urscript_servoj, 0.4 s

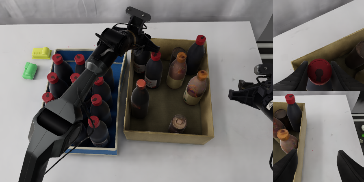R joints -3 59 -57 0 45 0, 298 -317 303, 76 -5 -64, -7 -100 0, 53. L joints -30 136 -134 -2 46 1, 544 -41 201, 62 -38 -69, -53 -85 -1, 31. Camera -3 0 865, 46 -2 -89, -2 -100 1
servoj([-0.0524, 1.0340, -1.0027, 0.0009, 0.7871, 0.0014]) # right
rq_move(120) # right
servoj([-0.5218, 2.3716, -2.3322, -0.0415, 0.8081, 0.0198]) # left
rq_move(177) # left

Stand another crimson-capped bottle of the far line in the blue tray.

rq_move(116) # right
servoj([-0.5223, 2.3474, -2.3533, -0.0427, 0.7917, 0.0169]) # left
rq_move(255) # left
